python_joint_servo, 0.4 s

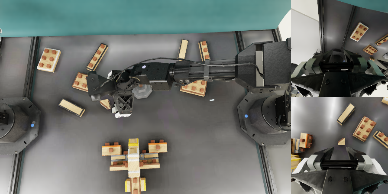R joints -11 31 -4 19 38 -34, 67 99 56, -11 48 -87, 98 19 -2, 50. L joints 93 -22 38 1 79 -9, 214 479 157, -8 1 -100, 21 -98 -2, 42. Camera -120 -7 704, 29 -2 -96, -3 -100 1
right.servo_j([-0.191, 0.538, -0.077, 0.337, 0.660, -0.591])
right.gripper.move(0.050)
left.servo_j([1.630, -0.386, 0.656, 0.009, 1.377, -0.154])
left.gripper.move(0.042)

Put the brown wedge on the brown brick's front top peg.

right.servo_j([-0.192, 0.533, -0.060, 0.332, 0.644, -0.597])
left.servo_j([1.632, -0.371, 0.675, 0.008, 1.378, -0.155])
left.gripper.move(0.043)
